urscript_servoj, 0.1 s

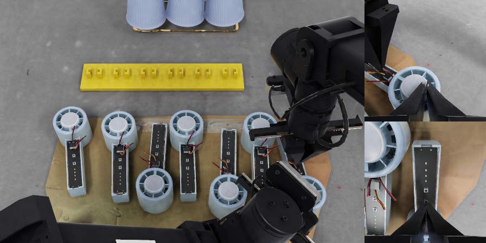R joints 19 117 96 -72 0 12, 354 -187 58, -10 -2 -99, 12 -99 1, 0. L joints -64 120 69 24 -13 -6, 276 -191 68, 57 -69 -45, -77 -64 1, 0. Camera 2 -1 700, 55 1 -83, 1 -100 0
servoj([0.3252, 2.0416, 1.6691, -1.2639, -0.0007, 0.2052]) # right
rq_move(255) # right
servoj([-1.1211, 2.0919, 1.2087, 0.4256, -0.2294, -0.1080]) # left
rq_move(255) # left

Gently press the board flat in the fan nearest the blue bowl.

servoj([0.3233, 2.0340, 1.7407, -1.3462, -0.0052, 0.2027]) # right
servoj([-1.1158, 2.0590, 1.2436, 0.3403, -0.2196, -0.0986]) # left
